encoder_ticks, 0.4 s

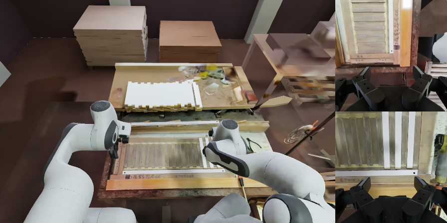R joints 35 -29 -52 -160 -33 136 -33, 354 -307 166, 0 -1 -100, 0 -100 1, 85. L joints -1 -40 0 -153 0 112 44, 328 225 315, -2 0 -100, -100 0 2, 85. Camera -87 0 1126, 63 -3 -78, -3 -100 2
2442,1723,1457,228,1668,3600,1670,85,2039,1591,2045,310,2050,3317,2550,85

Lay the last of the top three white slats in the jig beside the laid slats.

done
